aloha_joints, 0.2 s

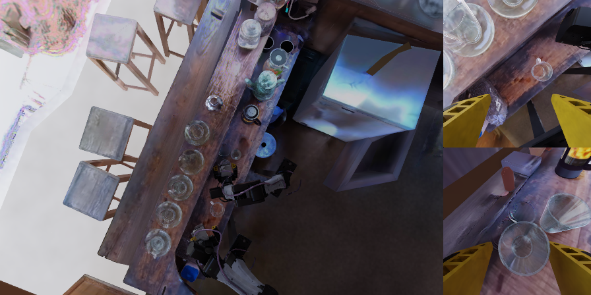R joints 44 129 52 -17 50 96, 293 -130 55, 50 -58 -65, -77 -64 -1, 81. L joints 1 56 39 -52 13 28, 208 207 241, 35 -22 -91, -51 -86 1, 93. Camera 321 -142 1590, 3 -5 -100, -85 -52 0
[0.013, 0.982, 0.688, -0.914, 0.220, 0.497, 0.99, 0.774, 2.253, 0.912, -0.303, 0.866, 1.682, 0.86]

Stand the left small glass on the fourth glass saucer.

[0.013, 0.982, 0.688, -0.914, 0.220, 0.497, 1.00, 0.761, 2.252, 0.887, -0.271, 0.865, 1.660, 0.72]
